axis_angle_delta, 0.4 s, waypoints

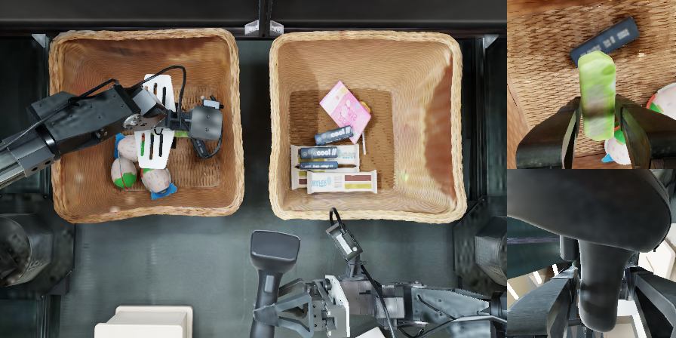R -53 9 240, -1 100 -2, -1 -2 -100, 37. L 222 173 70, 0 -12 -99, -100 5 -1, 25. Camera 115 20 801, 5 0 -100, 1 -100 0

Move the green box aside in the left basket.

right position: 0.0 0.0 0.0; rotation: -0.86 -0.11 0.50 0.2; gripper: 0.0
left position: 1.9 2.5 0.4; rotation: 0.54 -0.11 -0.84 17.6; gripper: 0.0
